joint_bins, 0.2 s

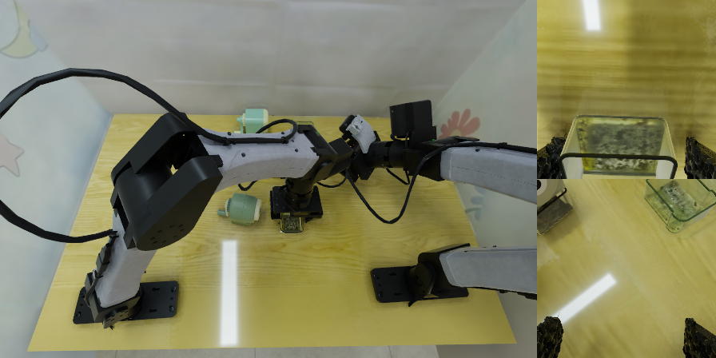R joints 10 79 33 -7 -27 -30, 300 -178 68, 45 54 -71, 76 -64 -1, 71. L joints -62 127 94 -63 8 -61, 162 -49 15, -17 2 -99, -2 -100 -1, 66. Camera -36 39 609, 46 -5 -89, -6 -100 3

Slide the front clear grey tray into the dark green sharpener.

128 128 128 128 128 128 193 128 129 130 126 128 128 180
